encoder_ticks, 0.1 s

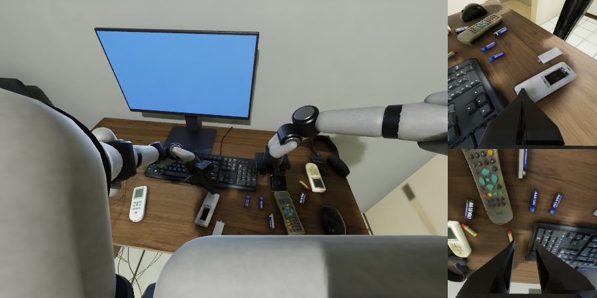R joints -62 37 -80 -91 -43 -36 -57, 434 -88 75, 0 0 -100, 0 100 0, 35. L joints -46 22 -72 -35 23 -59 -85, 403 107 31, -56 -56 -61, -69 72 -3, 0. Torso joints 608. Base. Camera 63 61 597, 70 1 -72, 0 -100 -1
1338,2473,1143,1014,1561,1637,1394,35,1526,2301,1232,1655,2306,1375,1078,0,608,0,0,2048

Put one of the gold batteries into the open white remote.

1352,2454,1165,1071,1530,1589,1419,36,1526,2304,1217,1650,2304,1390,1079,0,608,0,0,2048
